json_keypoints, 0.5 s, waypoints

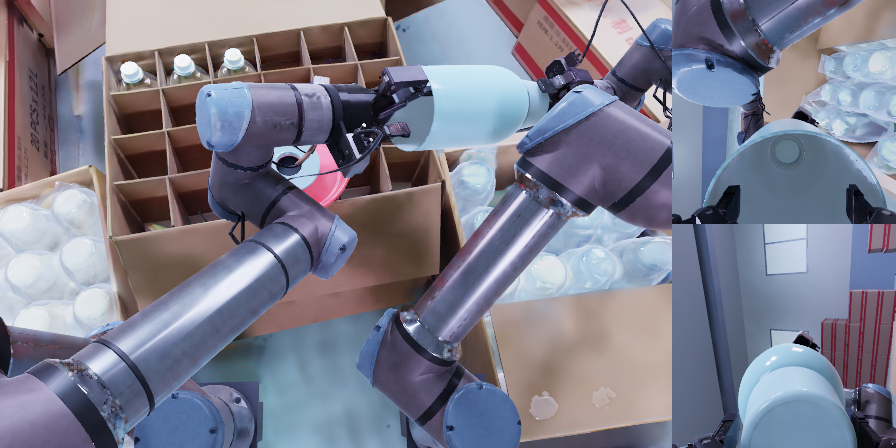R 498 -330 644, -29 88 38, -6 38 -92, 88. L 434 -144 725, 30 -87 -39, -13 37 -92, 85. Camera 36 -1 1291, 36 -2 -93, -3 -100 1
{"right": {"points": [533.2, -435.6, 598.4, 501.4, -350.6, 693.6, 495.1, -309.8, 594.4]}, "left": {"points": [398.1, -39.6, 771.2, 427.0, -125.3, 676.4, 440.1, -163.7, 773.1]}}

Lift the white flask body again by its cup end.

{"right": {"points": [529.8, -421.5, 604.2, 476.1, -337.5, 684.7, 513.1, -294.8, 614.3]}, "left": {"points": [398.6, -38.1, 771.0, 426.2, -124.6, 675.8, 438.9, -163.2, 775.4]}}
